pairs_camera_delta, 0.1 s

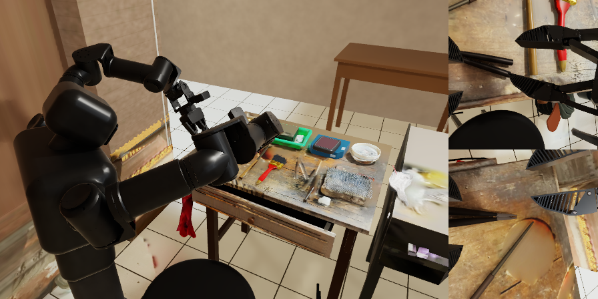R 24 27 1258, -43 38 82, 75 -36 56, 42. L -69 -22 1273, 47 87 15, -58 43 -69, 26. Camera 765, 0 -85 -53

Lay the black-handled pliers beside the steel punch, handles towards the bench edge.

R: position x=-2 y=+7 z=-6 rotation rx=-1.5 ry=-2.0 rz=-2.5 grip=+1 | L: position x=+0 y=+0 z=+0 grip=-1
